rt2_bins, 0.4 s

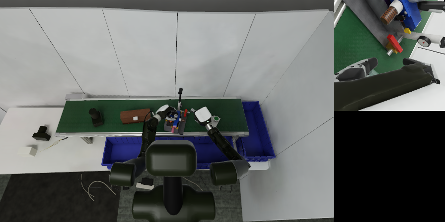R 474 -160 123, 51 36 -78, 64 45 62, 45, tips -6 116 174, -8 179 179, -15 118 112, -34 121 109, -54 124 107. L 462 -38 125, -21 -82 -53, 97 -25 1, 22, tips 5 130 166, 8 173 170, 20 125 109, 38 127 108, 58 129 106. Camera -161 9 1270, 51 2 -86, -1 -100 -2

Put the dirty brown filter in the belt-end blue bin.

0 115 143 126 184 135 114 144 128 128 128 128 128 128 128 128 128 128 128 128 128 128 128 128 128 128 128 128 128 254 128 128 128 128 128 128 128 128 128 128 128 128 128 128 128
